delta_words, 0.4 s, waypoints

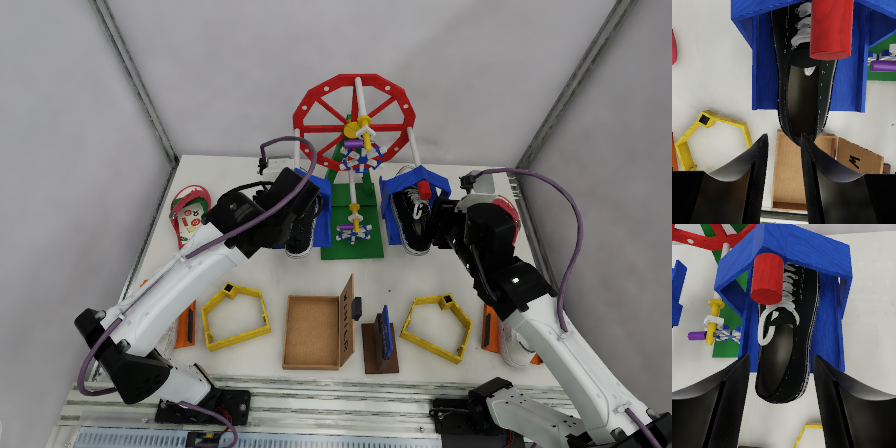R 229 637 456, -15 34 93, 98 17 9, 51. L -92 643 431, -4 71 71, 100 -2 8, 24. Camera 931, 2 82 57, 100 -3 0

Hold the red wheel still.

R left 7 up 24 away 21 tipaway 5 cw 2 tipright 7 close 1 L up 6 away 3 tipnear 3 ccw 6 tipleft 5 close 1
